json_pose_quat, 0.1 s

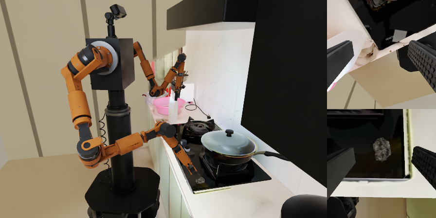R 491 -324 66, 53 18 -83, 31 -95 0, 71. L 368 331 246, -10 2 -99, -20 -98 0, 71. Camera 414 -1153 703, -10 93 -34, 99 10 0
{"right": {"position": [0.491, -0.324, 0.066], "rotation": [0.047, -0.945, -0.153, -0.286], "gripper": 0.071}, "left": {"position": [0.368, 0.331, 0.246], "rotation": [0.007, -0.994, 0.100, 0.051], "gripper": 0.071}}

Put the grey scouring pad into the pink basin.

{"right": {"position": [0.504, -0.319, 0.043], "rotation": [0.045, -0.945, -0.154, -0.286], "gripper": 0.072}, "left": {"rotation": [0.007, -0.994, 0.100, 0.050], "gripper": 0.072}}
